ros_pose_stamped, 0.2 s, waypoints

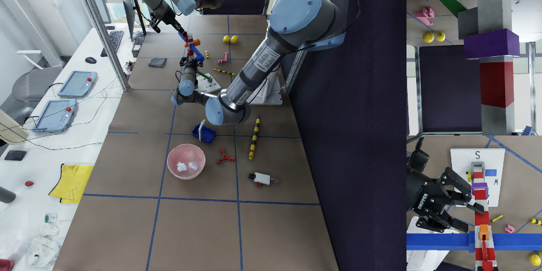R 519 -1 428, -49 -30 -82, 50 -86 1, 12. L 475 -5 286, -5 -100 0, 100 -5 -1, 57. Camera 360 1117 1016, 3 -58 -82, -100 -4 -2
right_pose: {position: {x: 0.5195, y: -0.0006, z: 0.4275}, orientation: {x: 0.920, y: 0.248, z: -0.291, w: 0.083}}
right_gripper: {position: 0.0124}
left_pose: {position: {x: 0.4750, y: -0.0047, z: 0.2862}, orientation: {x: 0.511, y: 0.489, z: -0.513, w: 0.486}}
left_gripper: {position: 0.0570}

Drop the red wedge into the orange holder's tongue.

right_pose: {position: {x: 0.5183, y: -0.0024, z: 0.4258}, orientation: {x: 0.920, y: 0.247, z: -0.292, w: 0.084}}
right_gripper: {position: 0.0000}
left_pose: {position: {x: 0.4751, y: -0.0045, z: 0.2861}, orientation: {x: 0.511, y: 0.489, z: -0.513, w: 0.485}}
left_gripper: {position: 0.0573}
